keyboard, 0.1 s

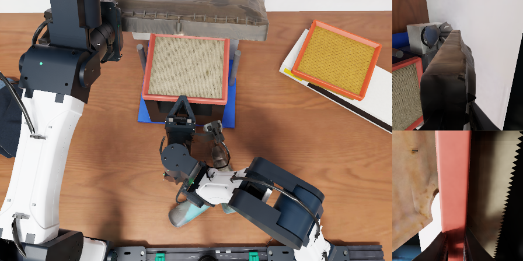R -28 731 347, 6 0 100, 0 100 0, 14. L -159 518 422, 4 57 82, 4 -82 57, 20. Camera 898, 1 94 35, 100 -1 0

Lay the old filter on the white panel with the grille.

R> a1 r3 w1 x14 L> x6
